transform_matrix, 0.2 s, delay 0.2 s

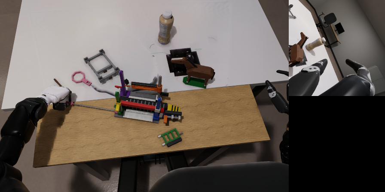R 426 -341 316, 85 52 -1, 25 -39 89, 35, tips -1 89 172, -2 142 179, -14 100 120, -32 100 120, -50 102 118. L 527 350 27, -5 -20 -98, 97 -24 0, 10, tips -1 105 161, -4 136 172, 7 102 116, 26 106 115, 44 111 111. Camera 117 64 872, 44 -3 -90, -8 -100 0
right matrix: -0.458 0.252 0.852 0.426 0.760 -0.387 0.523 -0.341 0.462 0.887 -0.014 0.316; gripper: 0.035; thumb: -0.001 0.089 0.172; index: -0.002 0.142 0.179; middle: -0.014 0.100 0.120; ring: -0.032 0.100 0.120; little: -0.050 0.102 0.118
left matrix: 0.239 0.970 -0.049 0.527 0.950 -0.244 -0.196 0.350 -0.202 0.001 -0.979 0.027; gripper: 0.010; thumb: -0.001 0.105 0.161; index: -0.004 0.136 0.172; middle: 0.007 0.102 0.116; ring: 0.026 0.106 0.115; little: 0.044 0.111 0.111

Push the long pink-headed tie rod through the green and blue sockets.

right matrix: -0.458 0.252 0.852 0.426 0.759 -0.387 0.523 -0.342 0.462 0.887 -0.014 0.316; gripper: 0.039; ring: -0.032 0.100 0.119
left matrix: 0.236 0.970 -0.058 0.523 0.951 -0.242 -0.193 0.339 -0.201 -0.010 -0.980 0.025; gripper: 0.000
